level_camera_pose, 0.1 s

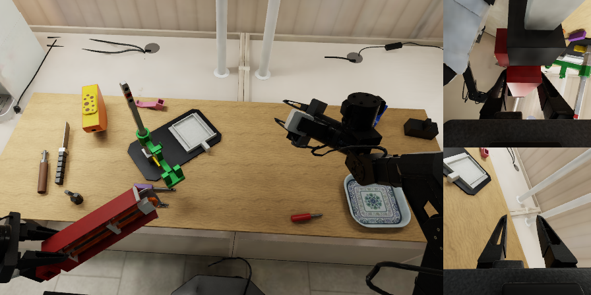R 147 550 443, -65 28 70, 37 -69 62, 38. L -284 532 127, 71 69 13, -41 27 87, 38. Camera 774, 0 85 53, 100 0 0
R537637361435528570537431562038 L429633282571569513459527587038

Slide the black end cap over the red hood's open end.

R542639363439527574543433560039 L429633282571569513459527587027
